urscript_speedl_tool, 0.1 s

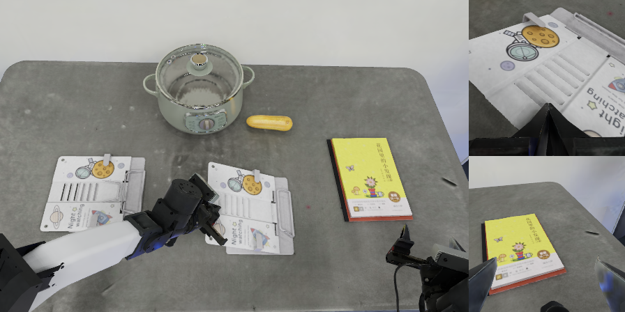R 422 662 235, 26 33 91, 96 1 -28, 88. L 1 768 328, 53 70 48, 67 0 -74, 0. Camera 847, 5 85 53, 100 -5 0

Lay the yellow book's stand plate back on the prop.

speedl(in_tool([0.000, 0.000, 0.000, 0.00, 0.00, 0.00]), a=5) # right
rq_move(1) # right
speedl(in_tool([-0.131, -0.033, 0.065, 0.00, 0.00, 0.00]), a=5) # left
rq_move(255) # left
